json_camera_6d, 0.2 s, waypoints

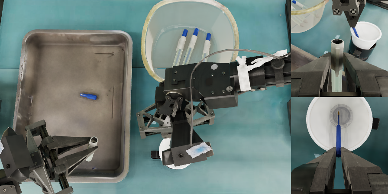R 65 84 707, 8 50 86, -98 20 -3, 5. L -110 97 632, 85 -30 43, 46 82 -33, 14. Camera 812, 0 -26 -97
{"right": {"position": [0.065, 0.084, 0.707], "rotation": [0.183, 0.842, -0.507, -0.980, 0.197, -0.026], "gripper": 0.005}, "left": {"position": [-0.110, 0.097, 0.632], "rotation": [0.256, -0.481, -0.839, 0.456, 0.825, -0.334], "gripper": 0.014}}

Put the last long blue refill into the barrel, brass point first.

{"right": {"position": [0.058, 0.057, 0.666], "rotation": [0.181, 0.845, -0.504, -0.982, 0.184, -0.046], "gripper": 0.000}, "left": {"position": [-0.110, 0.097, 0.632], "rotation": [0.257, -0.482, -0.838, 0.458, 0.824, -0.334], "gripper": 0.000}}
